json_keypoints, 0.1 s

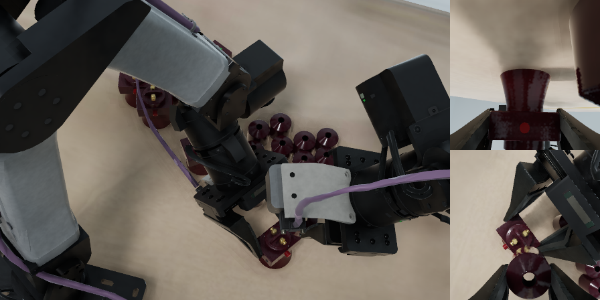R 128 -31 113, -2 52 -85, 94 29 15, 28. L 126 7 40, -42 -58 -69, 82 -58 -1, 47. Camera -117 2 711, 45 12 -89, 25 -97 0
{"right": {"points": [131.4, -93.3, 215.3, 105.7, -37.6, 109.3, 151.2, -23.6, 116.6]}, "left": {"points": [176.5, 76.6, 123.7, 152.8, -12.5, 40.0, 98.3, 26.2, 40.9]}}

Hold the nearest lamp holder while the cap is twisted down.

{"right": {"points": [131.4, -93.3, 215.2, 119.0, -33.5, 111.5, 137.9, -27.7, 114.5]}, "left": {"points": [174.2, 78.9, 116.7, 131.7, 6.9, 30.0, 114.3, 19.4, 30.8]}}
